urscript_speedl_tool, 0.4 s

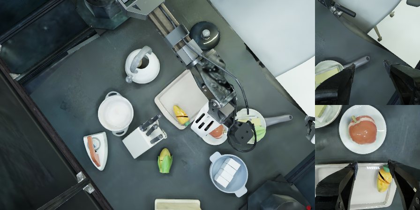R 159 687 38, 8 98 -20, -70 -9 -71, 48. L 444 591 35, 10 82 57, 98 1 -18, 47. Camera 766, 0 99 13, 100 0 0

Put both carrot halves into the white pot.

speedl(in_tool([-0.138, 0.051, -0.001, -0.22, -0.12, 0.42]), a=5) # right
rq_move(51) # right
speedl(in_tool([0.000, 0.000, 0.000, 0.00, 0.00, 0.00]), a=5) # left
rq_move(54) # left
